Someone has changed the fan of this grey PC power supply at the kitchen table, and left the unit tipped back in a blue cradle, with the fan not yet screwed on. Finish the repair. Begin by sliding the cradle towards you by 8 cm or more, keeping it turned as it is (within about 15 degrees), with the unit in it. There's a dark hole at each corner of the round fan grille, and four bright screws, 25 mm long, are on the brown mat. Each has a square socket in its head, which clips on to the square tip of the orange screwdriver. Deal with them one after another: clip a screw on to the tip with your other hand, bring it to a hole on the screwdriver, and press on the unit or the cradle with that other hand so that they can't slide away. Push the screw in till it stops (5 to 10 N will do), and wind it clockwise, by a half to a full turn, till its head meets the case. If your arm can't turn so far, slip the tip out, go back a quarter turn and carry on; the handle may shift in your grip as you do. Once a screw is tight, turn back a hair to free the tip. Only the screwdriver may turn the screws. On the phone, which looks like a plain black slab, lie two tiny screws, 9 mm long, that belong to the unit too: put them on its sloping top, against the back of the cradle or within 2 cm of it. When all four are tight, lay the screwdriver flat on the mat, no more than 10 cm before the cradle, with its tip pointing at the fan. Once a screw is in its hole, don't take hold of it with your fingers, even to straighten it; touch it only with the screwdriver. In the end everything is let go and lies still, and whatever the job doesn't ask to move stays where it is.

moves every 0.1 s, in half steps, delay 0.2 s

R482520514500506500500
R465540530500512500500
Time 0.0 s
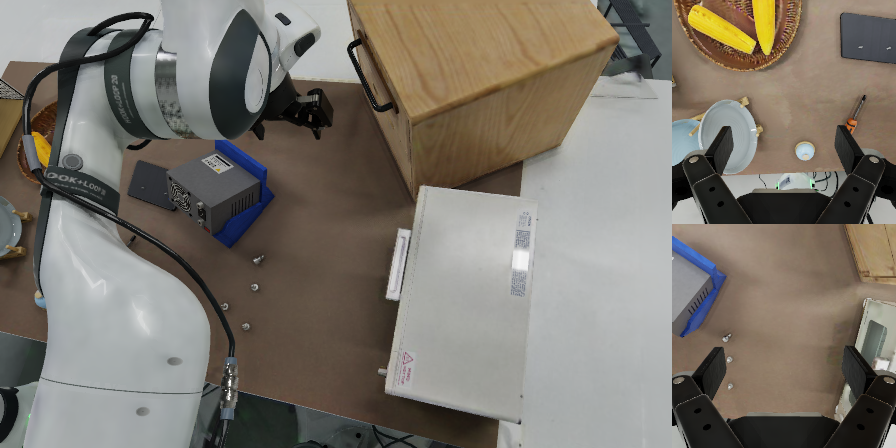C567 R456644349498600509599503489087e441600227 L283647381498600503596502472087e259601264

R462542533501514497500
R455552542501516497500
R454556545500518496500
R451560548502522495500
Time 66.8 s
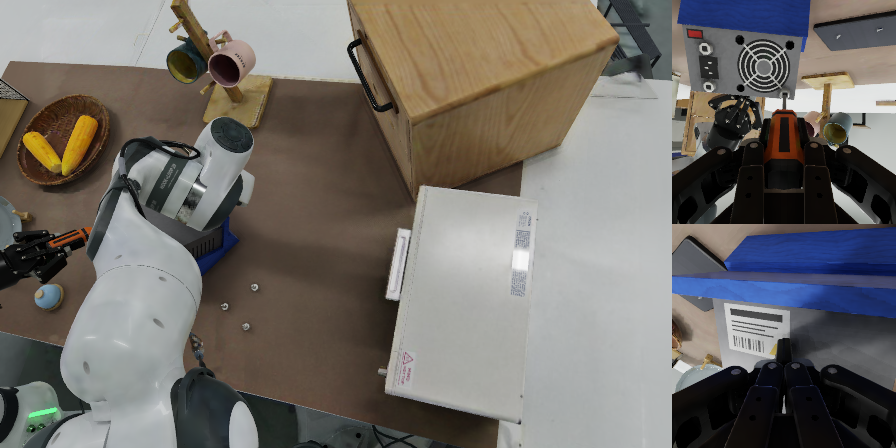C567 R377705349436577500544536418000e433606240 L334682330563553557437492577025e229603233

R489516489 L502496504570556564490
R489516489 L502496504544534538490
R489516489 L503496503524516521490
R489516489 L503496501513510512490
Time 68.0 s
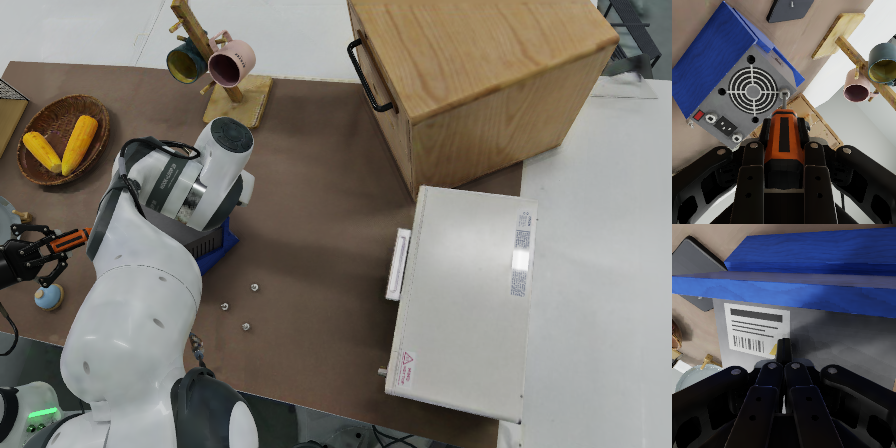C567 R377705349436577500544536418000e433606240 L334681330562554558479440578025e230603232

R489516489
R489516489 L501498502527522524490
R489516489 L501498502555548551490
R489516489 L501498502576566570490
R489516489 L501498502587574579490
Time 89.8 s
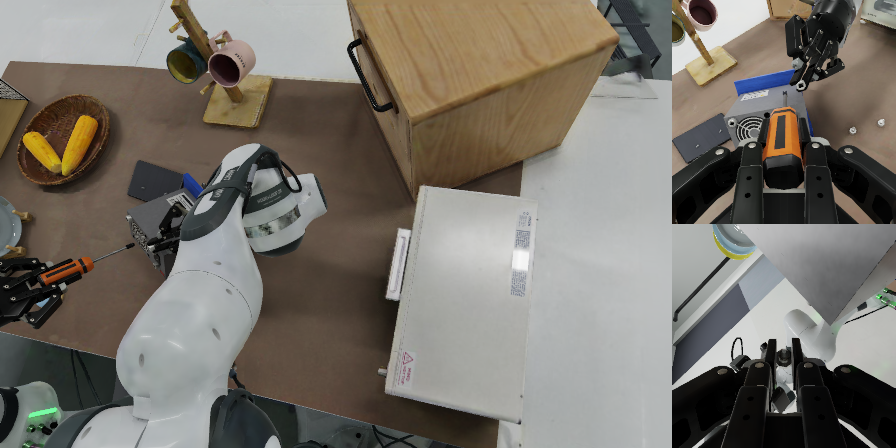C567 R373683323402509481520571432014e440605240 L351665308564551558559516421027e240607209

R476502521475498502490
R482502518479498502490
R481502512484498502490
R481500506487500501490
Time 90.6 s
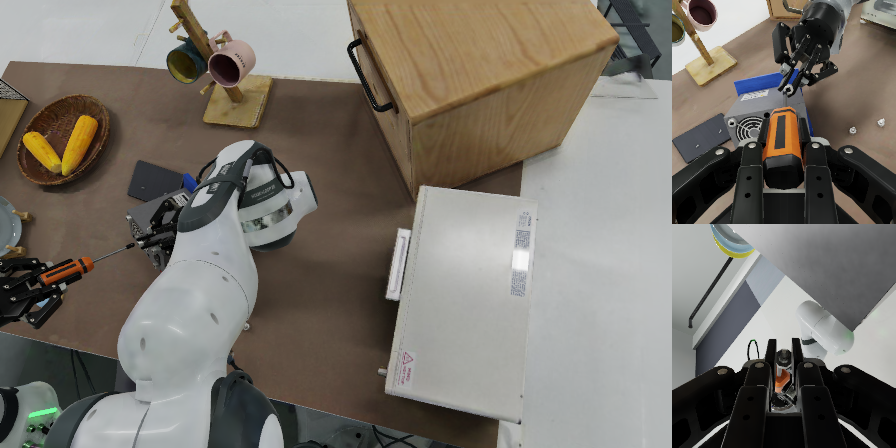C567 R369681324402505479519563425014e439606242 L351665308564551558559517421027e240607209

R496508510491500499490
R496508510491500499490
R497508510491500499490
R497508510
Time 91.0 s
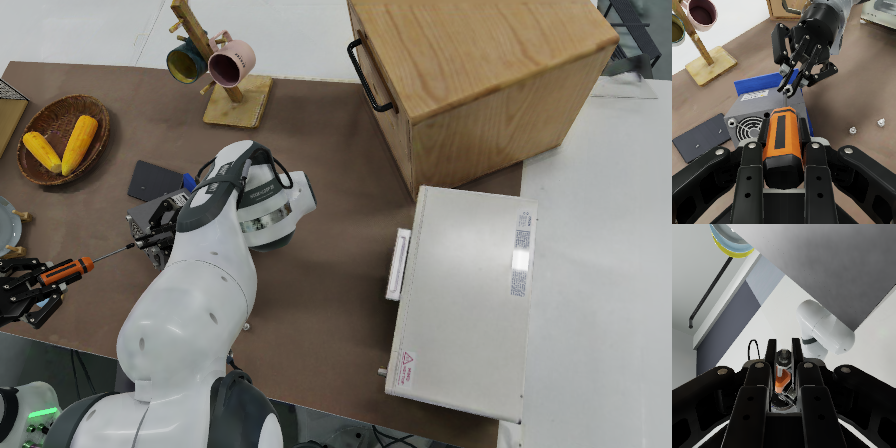C567 R369681323402505479520562424014e439606242 L351665308564551558559517421027e240607209

R500508511
R502506510
R503502507
R502500504
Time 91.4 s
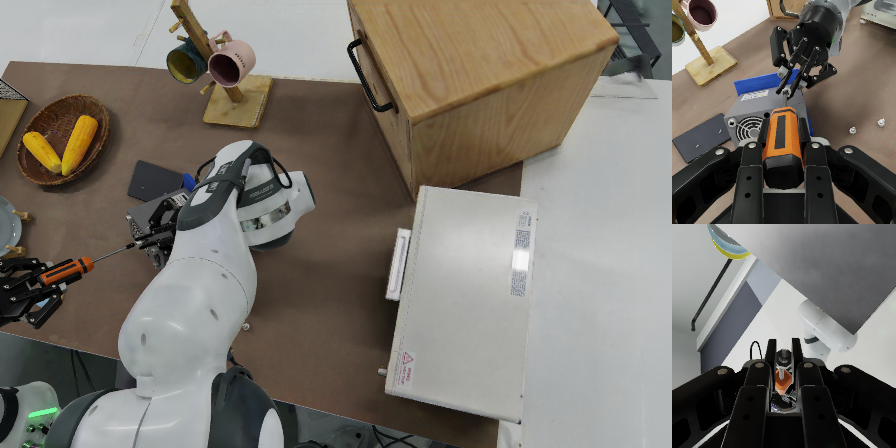C567 R368682324402505479520559422014e439607243 L351665308564551558559517421027e240607209

hold
hold
hold
hold
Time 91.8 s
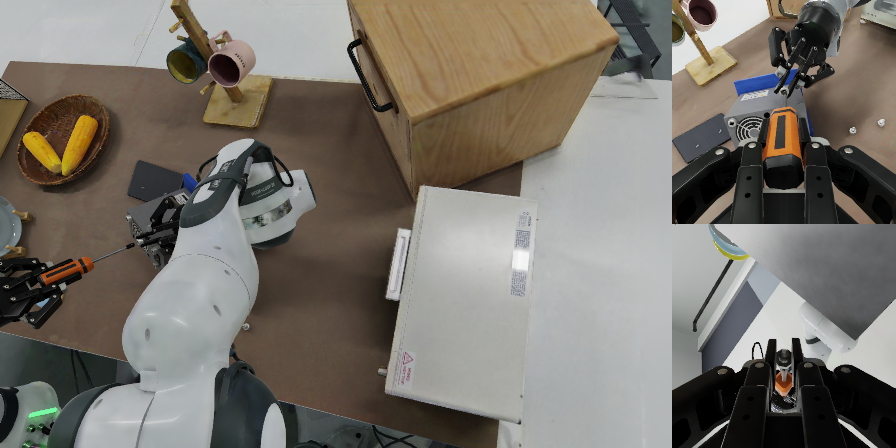C567 R368682325402505479519559422014e439607244 L351665308564551558559517421027e240607209

R500496496
R500494494
R499492492
R498490490
R499490492
R499490492
R501490491
R501490493
R501490493
R501492493
R499492492
R498496490
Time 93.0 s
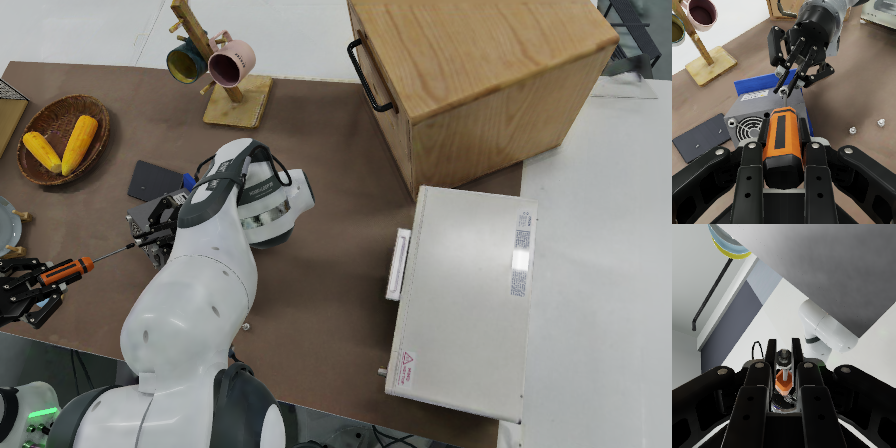C567 R368681325402505479520560422014e439607244 L351665308564551558559517421027e240607209

R495498489
R494498490
R494500490
R494500490
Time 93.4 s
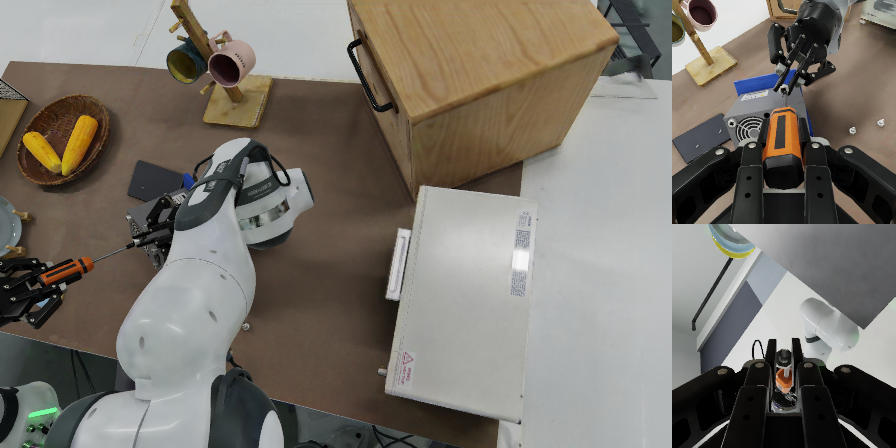C567 R368680324402505479520560422014e439606242 L351665308564551558559517421027e240607209

R494500490
R492500490
R492500490
R492500490
R488498487
R486494486
R482490483
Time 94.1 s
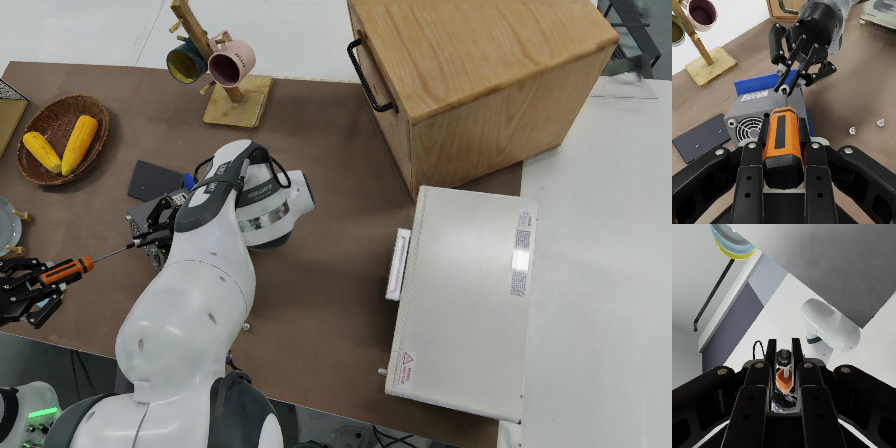C567 R368681324402505480519559422014e439606242 L351665308564551558559516421027e240607209

R480486482
R480486482
R480488482
R481488484 L499502503
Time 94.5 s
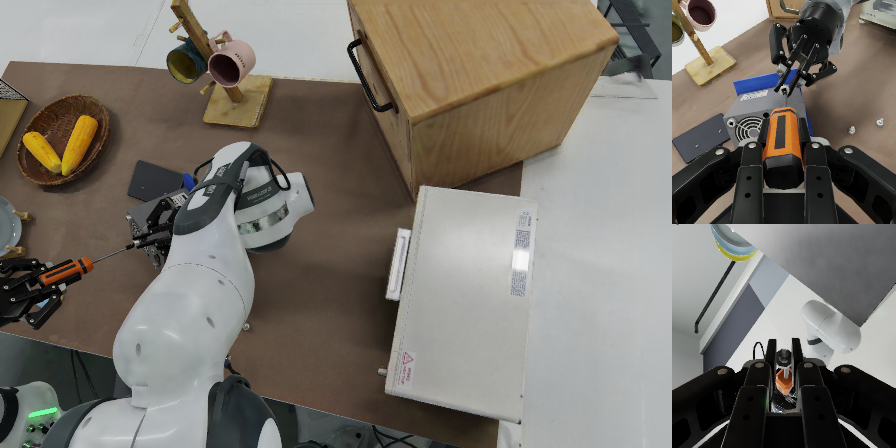C567 R368680324402506481519559422014e439606241 L351665308564551558558516421027e239607209

R479490485 L500504504
R479490485 L500504504
R479490485 L500504504
R481490484 L500504504
R481490484 L500504504
R481490486 L500504504
R481490486 L500504504
R481490486 L500504504
R481490486 L500504504
R481490486 L500504504
R482492488 L500504504
R485494491 L500504504
R488496492 L500504504
R491498495 L500504504
R495500498 L500504504
R496502500 L500504504
R499504503 L500504504
R502506504 L500504504
R508512510 L500504504
R514516514 L500504504
R522520512 L500504504
R527520513 L499502503
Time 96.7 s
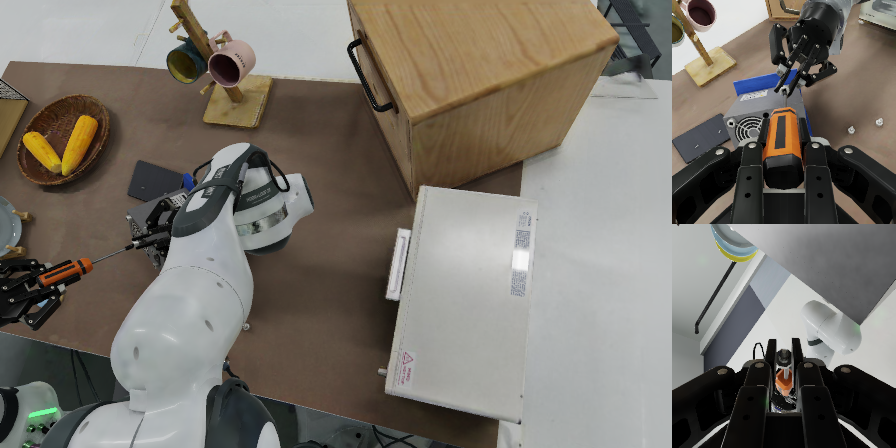C567 R368681323402506481518559421014e439605240 L351665308564551558559516421027e240607209

R533520512
R531518511503494501490 L497496499
R533520512504494500490 L498494496
R533522512504494500490 L500494494
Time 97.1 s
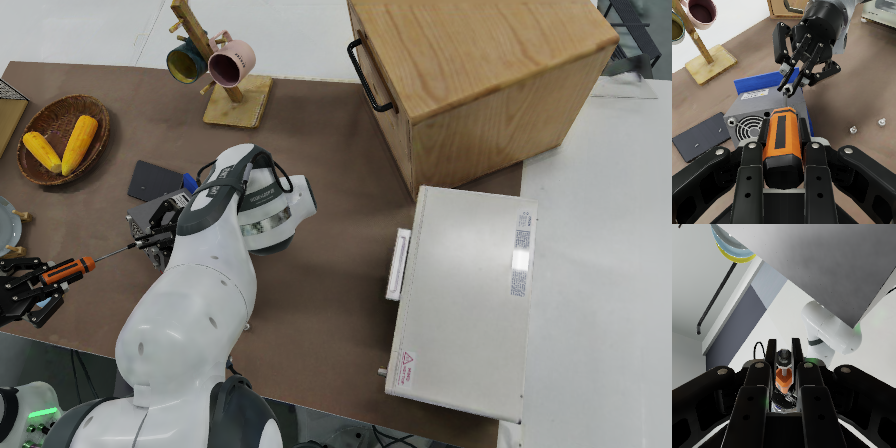C567 R369681324402505482518558421014e439606241 L351666309563551558559516421027e240607210

R535524512504494500490 L500494494
R535524512504494500490 L500494494
R531524511504494500490 L500494494
R524522512506494500490 L500494494
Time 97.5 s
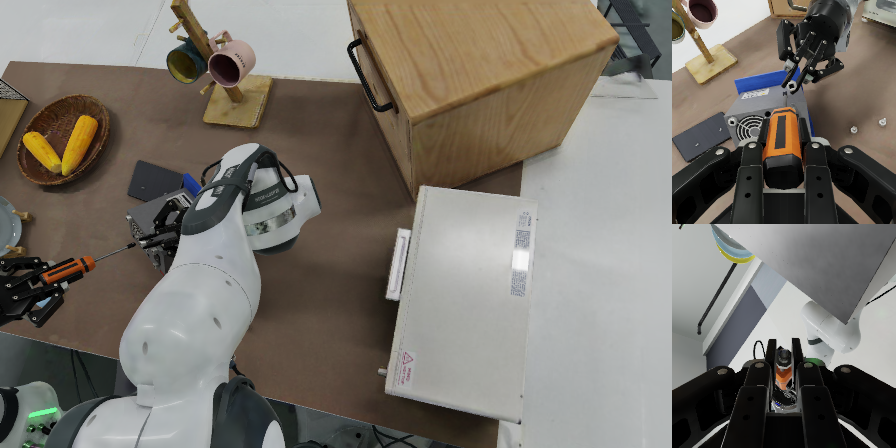C567 R371682324402505482518558421014e440606241 L351666309563551558559516421027e240607210

R522520511506494500490 L500496496
R520520511506494500490 L500498496
R518516512505494502490 L500502496
R511512511 L498504496
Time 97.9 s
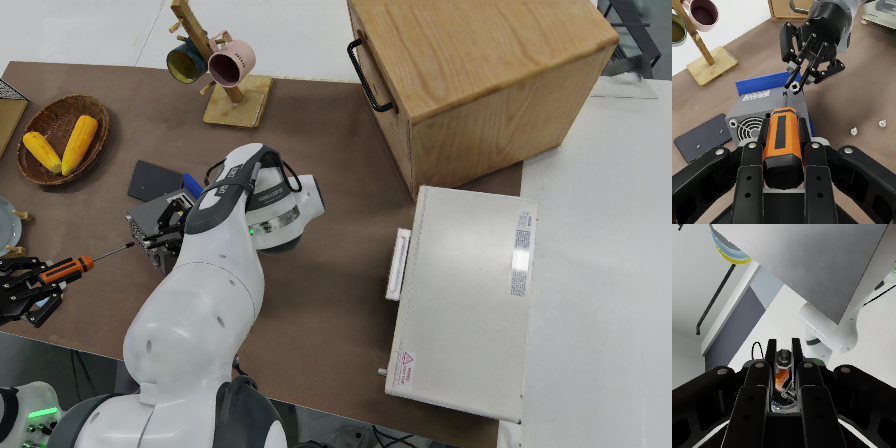C567 R373683324402506481519559421014e441606242 L351665309564550558559517421027e240607209

R506508508 L498504496
R500504504 L499504498
L499504498
R497494497 L499504498
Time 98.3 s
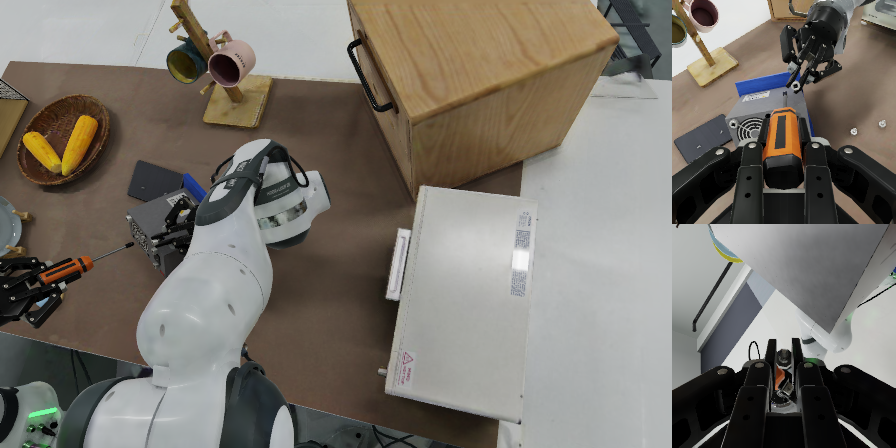C567 R375685325402505479520560423014e441608245 L351665308564550558559517421027e240607209

R498494494
R498496494
R498496494
R498496494
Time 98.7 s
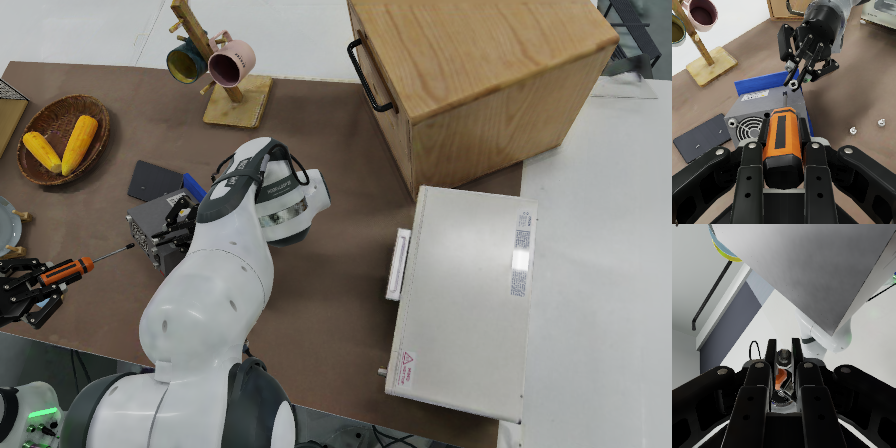C567 R375685326402505479520561423014e441609246 L351665308564550558559517421027e240607209

R498496494
R498496494
R498498494
R498500494
R498502496
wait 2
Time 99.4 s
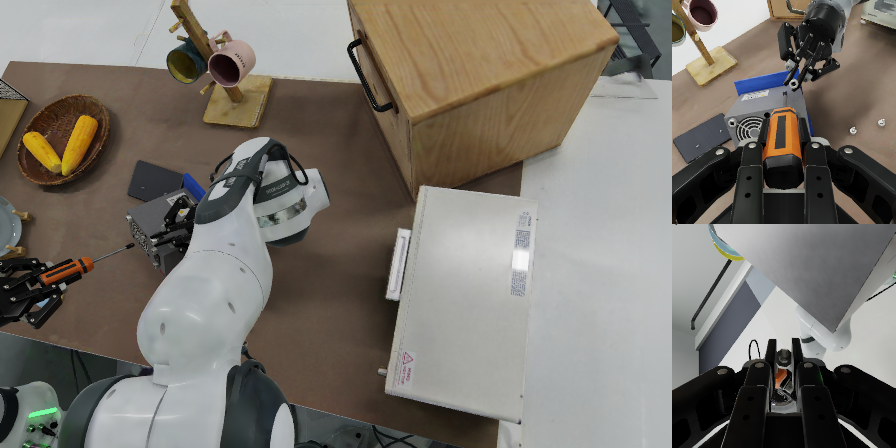C567 R374684325402505479520561423014e441608245 L351665308564550558559517421027e240607209

hold
hold
hold
R500502504
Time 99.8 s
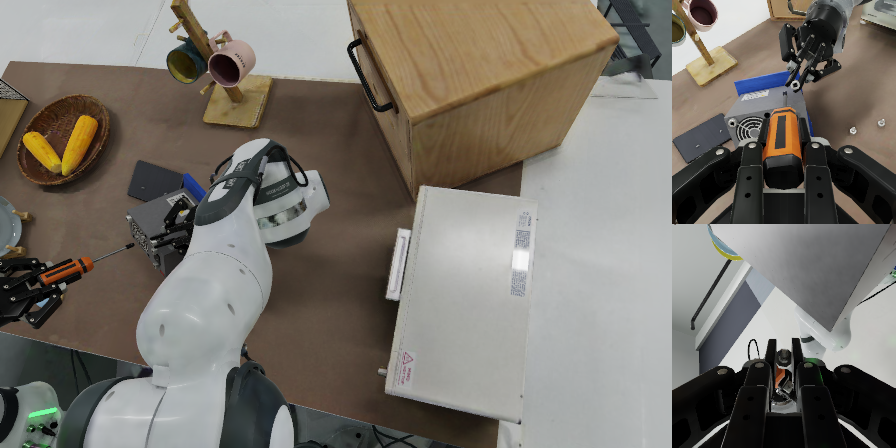C567 R374685325402505479520560423014e441608245 L351665308564550558559516421027e239607209

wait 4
R487496505
R476492510
R471488508
R469484508
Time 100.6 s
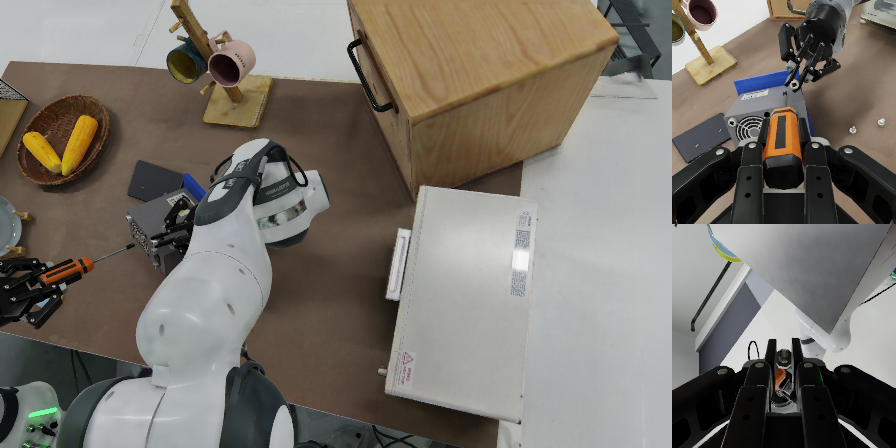C567 R374685325402506479520560423014e441608245 L351665308564551558559516421027e240607209

R472480505
R477478503
R484482502
R487484501
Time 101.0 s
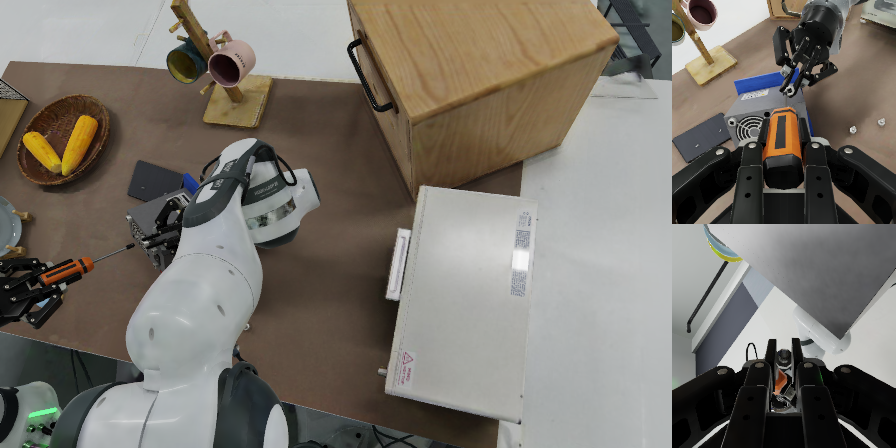C567 R370683324403507478522561423014e440607244 L351666308564551558559517421027e240607209

R490488502497506503490
R491490499497506503490
R494492500497504503490
R494494502
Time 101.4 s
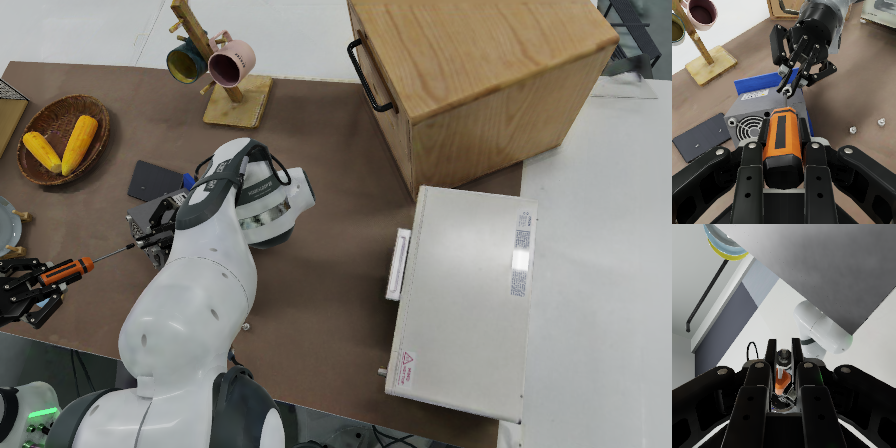C567 R368682324403507478521561423014e439607243 L351666308564551558559517421027e240607209

R495494504
R495494504
R496494506
R497494503
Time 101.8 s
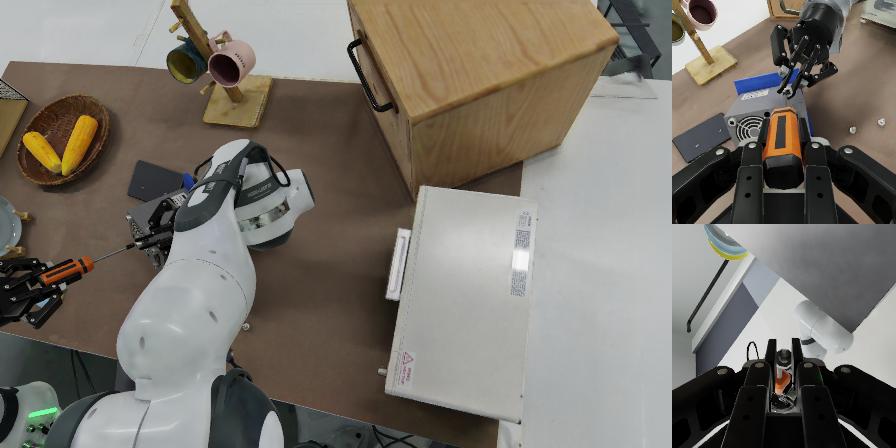C567 R368682324403507478521560423014e439607243 L351666308564551558559517421027e240607209

R496496502
R495496498
R494494496
R494494496
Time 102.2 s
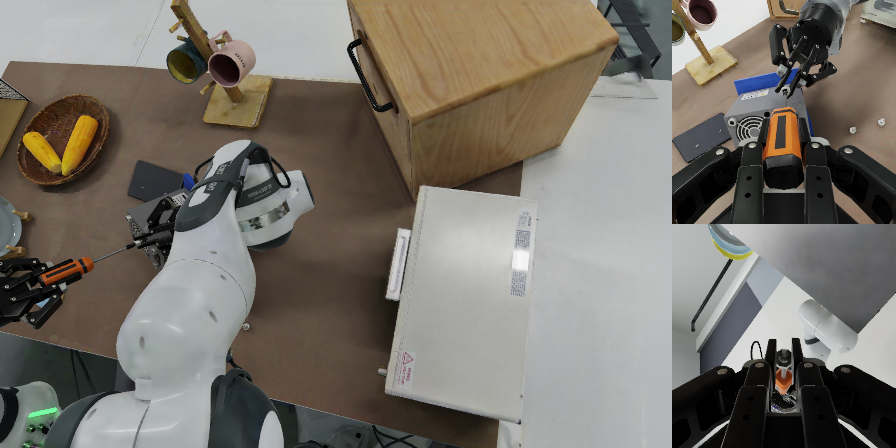C567 R367681324402505479520560422014e439606242 L351666308564551558559517421027e240607209

R497496497
R499496498
hold
hold
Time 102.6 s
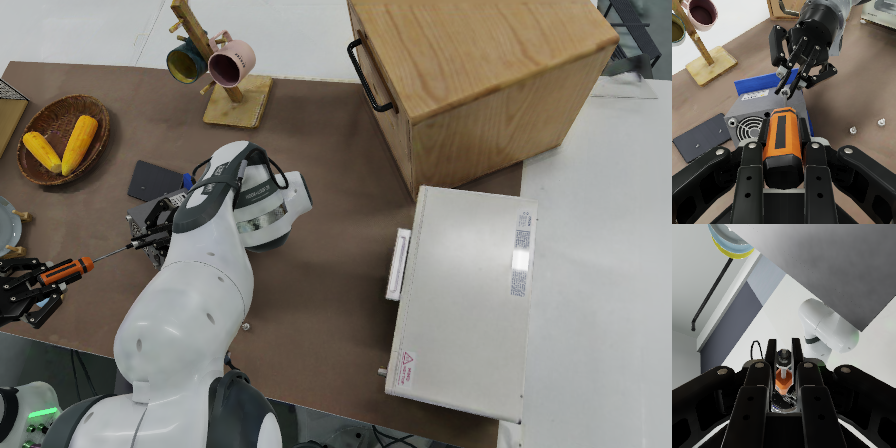C567 R367681323402505479520560422014e439606242 L351665308564551558559517421027e240607209

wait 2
R496496495
R493494492
R489490489
R486488486
R487488488
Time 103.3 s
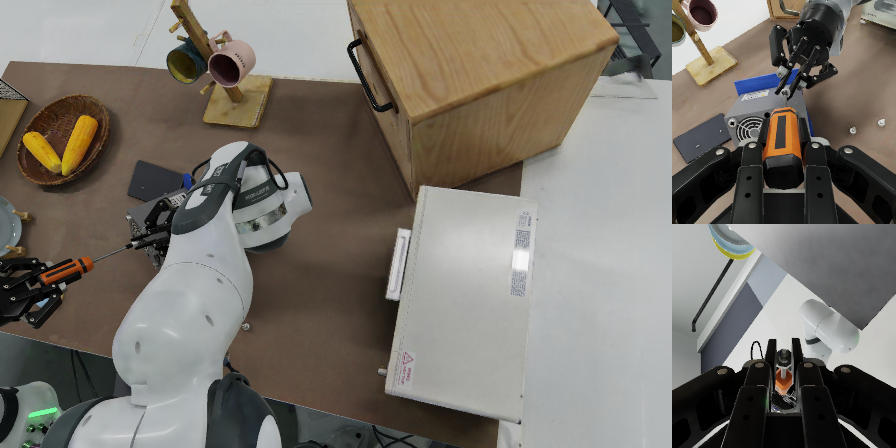C567 R367681323402506480519560422014e439606241 L351665308564551558559517421027e239607209

R487488488
R487488488
R487488488
R485490489
